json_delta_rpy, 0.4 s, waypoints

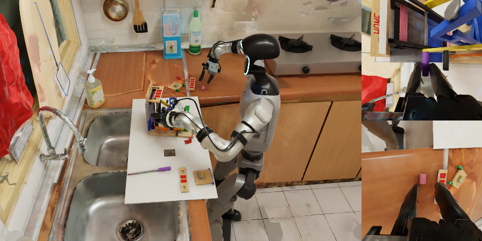R 240 -343 53, 31 23 -92, 94 6 33, 30. L 405 78 116, 77 -47 -43, -50 -3 -87, 12. Camera 143 1033 919, 12 -76 -64, -99 -16 0

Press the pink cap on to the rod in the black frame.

{"right": {"position": {"x": -1.9, "y": -3.2, "z": -0.4}, "rotation": {"roll": -0.3, "pitch": 0.5, "yaw": -0.5}, "grip": 0.42}, "left": {"position": {"x": 0.1, "y": 0.3, "z": -0.3}, "grip": 0.00}}
